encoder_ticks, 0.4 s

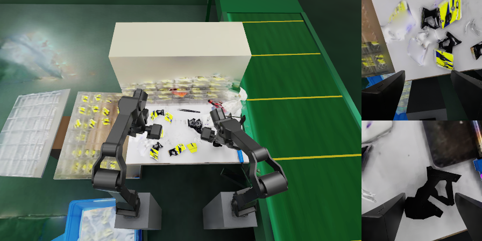R joints 16 91 56 -45 9 34, 296 -173 47, 20 -10 -97, -32 -95 3, 58. L joints -7 95 81 -78 0 3, 285 194 133, -2 1 -100, -18 -98 0, 56. Camera -87 34 933, 49 -2 -87, -1 -100 1
2231,3088,2688,1533,2149,2432,58,1963,3126,2971,1164,2043,2080,56

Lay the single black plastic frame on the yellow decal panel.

2294,3106,2711,1540,2111,2263,54,1963,3126,2972,1164,2043,2080,57
